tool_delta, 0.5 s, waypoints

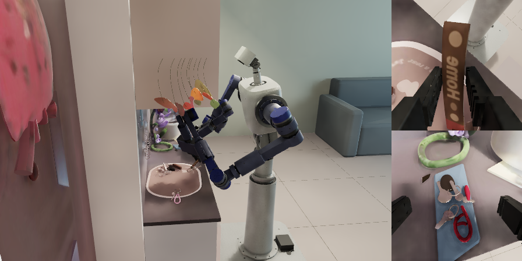R -16 795 2059, -79 60 14, 17 -1 99, 75. L 13 778 1683, 33 89 33, 75 -4 -66, 20. Camera 871, 0 34 94, 100 0 0

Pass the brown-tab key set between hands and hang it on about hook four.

R500500500500500500501 L540518486510554547480
